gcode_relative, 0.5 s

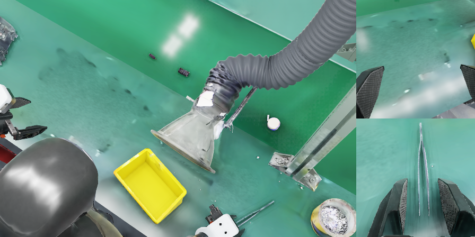R 241 -231 8, 80 -39 -45, -44 -90 -1, 31. L 163 278 164, 75 -32 -58, -35 -93 7, 82. Camera 14 -213 964, 36 24 -90, 55 -83 0

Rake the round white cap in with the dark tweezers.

T1 G91 G1 X2.9 Y-0.6 Z-3.0 A0.1 B-0.6 C-0.3 S29.7
